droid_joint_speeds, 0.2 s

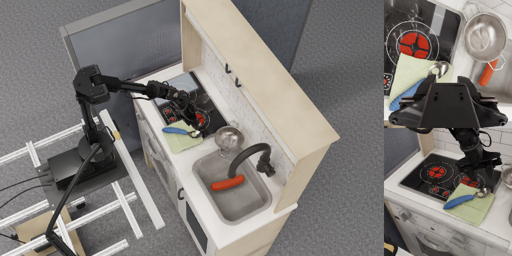R joints -2 4 36 -23 34 -3, 304 -45 145, 26 -27 -93, 28 -90 34, 33. Camera -11 -675 1336, 22 45 -87, 90 -44 0

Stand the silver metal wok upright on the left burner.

[-0.08, 0.18, -0.20, -0.19, -0.04, -0.97, 0.42]
